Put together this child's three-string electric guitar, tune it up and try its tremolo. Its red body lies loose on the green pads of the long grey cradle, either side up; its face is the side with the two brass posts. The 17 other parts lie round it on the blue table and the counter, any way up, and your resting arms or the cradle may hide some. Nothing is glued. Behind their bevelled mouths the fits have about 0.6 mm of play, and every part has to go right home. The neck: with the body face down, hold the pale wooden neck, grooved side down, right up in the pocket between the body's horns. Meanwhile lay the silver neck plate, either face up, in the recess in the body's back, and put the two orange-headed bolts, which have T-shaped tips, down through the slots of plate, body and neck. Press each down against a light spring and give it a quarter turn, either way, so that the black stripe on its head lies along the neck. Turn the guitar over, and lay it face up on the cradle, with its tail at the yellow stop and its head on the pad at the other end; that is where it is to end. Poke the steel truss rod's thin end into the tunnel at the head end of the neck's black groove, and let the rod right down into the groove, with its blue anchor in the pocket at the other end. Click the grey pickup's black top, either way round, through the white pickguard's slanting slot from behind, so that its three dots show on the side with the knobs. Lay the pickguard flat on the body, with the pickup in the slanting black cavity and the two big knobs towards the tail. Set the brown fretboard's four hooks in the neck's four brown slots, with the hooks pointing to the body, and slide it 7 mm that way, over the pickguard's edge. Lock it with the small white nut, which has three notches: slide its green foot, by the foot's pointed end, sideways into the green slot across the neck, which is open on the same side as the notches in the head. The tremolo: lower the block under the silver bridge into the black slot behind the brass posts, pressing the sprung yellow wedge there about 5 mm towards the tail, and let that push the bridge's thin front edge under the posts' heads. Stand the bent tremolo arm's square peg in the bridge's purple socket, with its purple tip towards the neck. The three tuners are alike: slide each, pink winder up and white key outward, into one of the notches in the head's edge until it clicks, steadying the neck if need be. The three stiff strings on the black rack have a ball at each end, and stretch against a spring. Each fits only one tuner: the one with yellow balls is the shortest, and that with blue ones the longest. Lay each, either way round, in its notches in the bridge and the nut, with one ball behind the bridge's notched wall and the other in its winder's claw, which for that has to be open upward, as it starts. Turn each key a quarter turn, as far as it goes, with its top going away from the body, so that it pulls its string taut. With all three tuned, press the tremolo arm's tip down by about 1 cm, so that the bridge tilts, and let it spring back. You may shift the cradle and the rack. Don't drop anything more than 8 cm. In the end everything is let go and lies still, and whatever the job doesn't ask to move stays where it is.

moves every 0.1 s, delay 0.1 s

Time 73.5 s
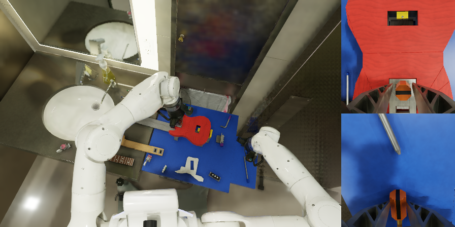C563 R604769336511597523408500540015e610665248 L517743359525596493472501404025e448654305

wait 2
R496484500500501502490 L497489501
R492469499500502503490 L494477502
R482470499500504506490 L490474504505503502500
R472480496498505509490 L489477504508506503500
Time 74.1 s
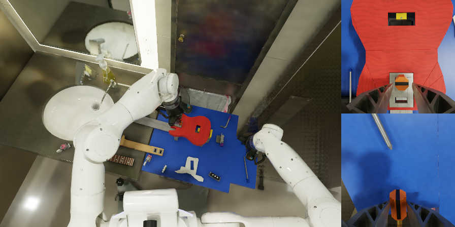C563 R601761336507597523410497543015e608660247 L515737360525597494471501404025e448652303

R468484496498506510490 L489480500507508504500
R469484497499506510490 L488483500508508504500
R468485496498506510490 L488485500508508505500
R468485496498506510490 L488486500508508505500
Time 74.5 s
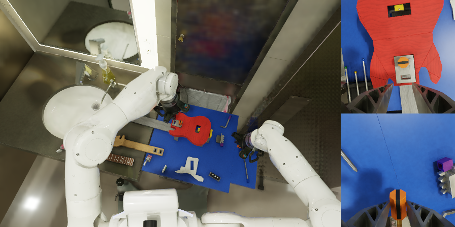C563 R587754334495598520415485551015e607656246 L510729361519598503461511408025e445644299

R468485496498506510490 L488486498508509505500
R468486495497506510490 L486486496508510504500
R468485496497506510490 L487486494507510504500
R468486495496506510490 L487485487506510503500
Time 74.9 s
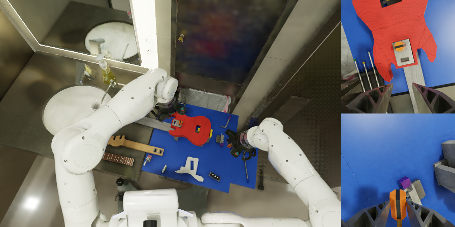C563 R574748332481597518424474559015e606653246 L504723361514598513449518416025e441637293

R468486495496506510490e501502500 L487485481506511502500
R468486495496506510490e502503499 L486485478506512502500
R466486495496506510490 L488487472504512500500
R467486496496506509490 L490488468502512498500e463493481
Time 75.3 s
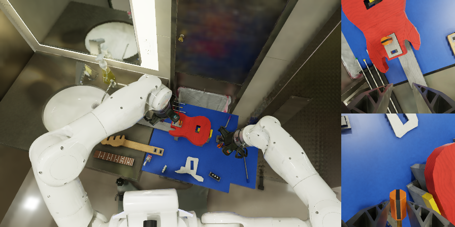C563 R560742330468594515434467568015e605653247 L498716354514597519436524427025e432630285

R468486495496506509490 L489489466502512497500e461497482
R481492496497503506490 L495494477501508498500
R481492496497503506490 L496495476501507498500
R473488495495505508490 L494493470501509496500
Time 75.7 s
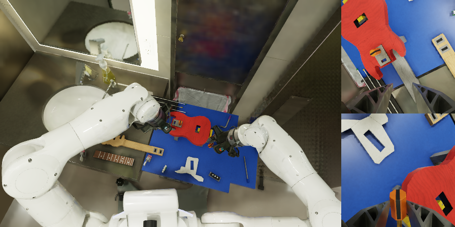C563 R549737329459590513443464574015e605652247 L495711344520596520428528437025e419628278

R468486495495505509490 L492491465501511495500
R481493496497503506490e502505502 L496496476500507498500
R480492496496503506490e503506502 L498497477501508498500
R471487495495505509490 L497495472502511496500e471511488
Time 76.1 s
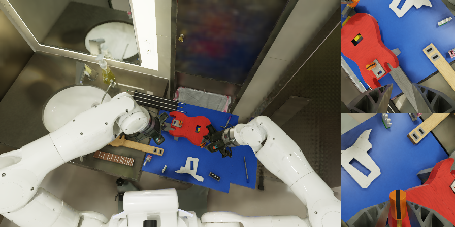C563 R539732327450586511452463580015e605652248 L492708333527594518423533446025e409629271

R466485495495505510490 L496493468502512495500e466515487
R466486495494505510490 L500497472502512496500
R467486495493505510490 L503499478503512496500
R467486495493504510490 L505499480503512496500
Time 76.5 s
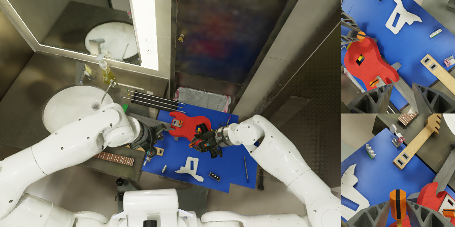C563 R525726325439579508464464586015e605652250 L492706322536592517417540460025e398633267

R468487495494504509490 L509501488503512497500
R472489495494504508490 L511504496504511498500
R477491495495503507490 L510506499503508499500
R481492497496502506490 L509505498502507499500
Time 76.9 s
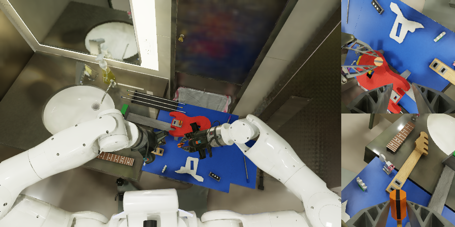C563 R513721323430571506474467591015e604651253 L495706319542589516414545476025e395636266

R486494497497501504490 L507503498501506499500
R493498499 L508504500501506499500
R498500499 L509504502502506499500
L509504502502505499500
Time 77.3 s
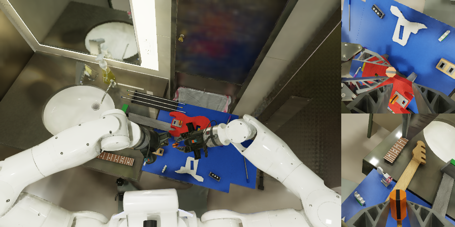C563 R509719323427568505477469592015e603651254 L498707319545588514413547485025e396636268

L508503501502504499500
L507503501501504499500
L506503500501504500500
L506503501501504500500
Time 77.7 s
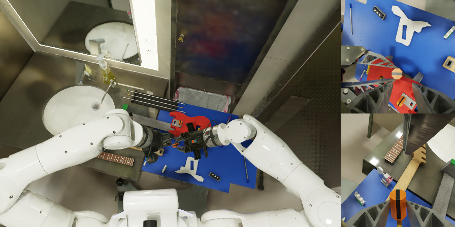C563 R509719322427568504477469592015e603651255 L501708320547587514413548491025e397637270

L506502501501504499500e501504507
L504502501e499504506
L502501499
hold
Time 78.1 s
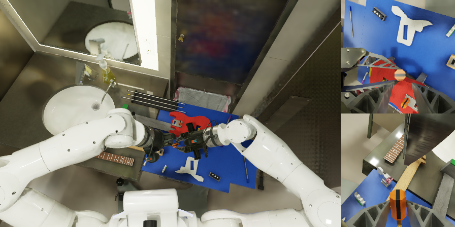C563 R509719322427568504477469592015e603651254 L502709321547587513413548495025e397638272

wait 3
L506507500
L509513501501500500500
L508514500
L506512499
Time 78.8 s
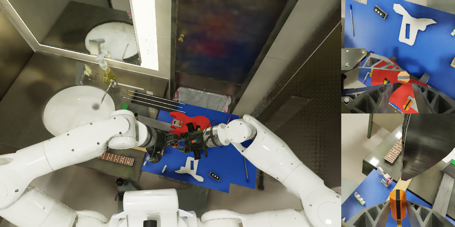C563 R509719322427568504477469592015e603651254 L505711321548587514413549496025e399637274

L505510500
L503509500
L502507500
L502507500
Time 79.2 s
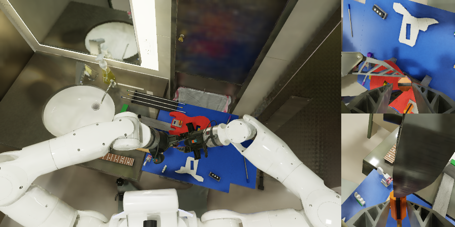C563 R509719322427568504477469592015e603651254 L507715322548587514413549496025e400637276

L503507501
L503508500
L502506500
L500504500
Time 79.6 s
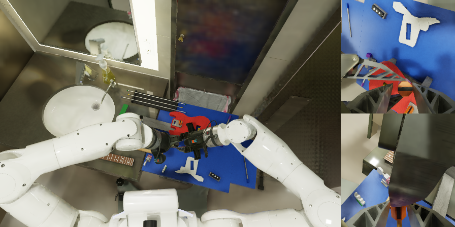C563 R509719322427568504477469592015e603651254 L508717322548587514413549496025e401637277

L500502500
hold
hold
hold
L500501500500499501474
